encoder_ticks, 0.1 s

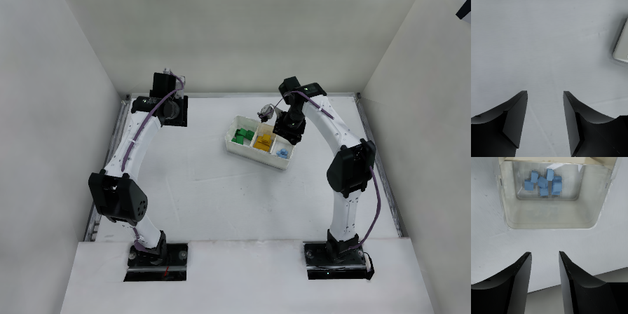R joints 20 116 114 -79 -3 -51, 382 -180 167, 13 12 -98, 95 -31 9, 31. L joints -11 95 96 -51 -7 -3, 412 243 238, 64 -1 -77, -8 -100 -5, 44. Camera -179 38 963, 52 0 -86, -1 -100 0
2280,3369,3350,1151,2008,1462,31,1917,3130,3138,1468,1970,2012,44

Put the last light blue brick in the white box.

2280,3371,3352,1151,2000,1458,32,1917,3130,3138,1468,1970,2012,44
